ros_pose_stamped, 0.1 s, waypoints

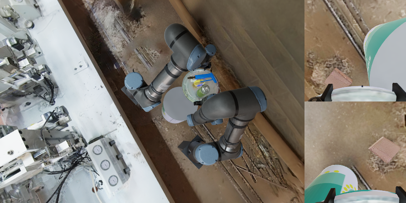R -485 -104 479, 7 4 -100, -74 67 -2, 87. L -302 106 478, -8 -5 -100, 75 -67 -3, 88. Camera 155 17 1922, -13 -13 -98, -72 70 0
right_pose: {position: {x: -0.4852, y: -0.1040, z: 0.4790}, orientation: {x: -0.406, y: 0.913, z: 0.006, w: 0.040}}
right_gripper: {position: 0.0874}
left_pose: {position: {x: -0.3024, y: 0.1063, z: 0.4775}, orientation: {x: 0.911, y: 0.409, z: -0.044, w: 0.005}}
left_gripper: {position: 0.0876}

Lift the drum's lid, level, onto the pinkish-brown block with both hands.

right_pose: {position: {x: -0.5284, y: -0.1102, z: 0.4620}, orientation: {x: -0.472, y: 0.880, z: 0.009, w: 0.049}}
right_gripper: {position: 0.0872}
left_pose: {position: {x: -0.4081, y: 0.1251, z: 0.4686}, orientation: {x: 0.877, y: 0.477, z: -0.052, w: 0.009}}
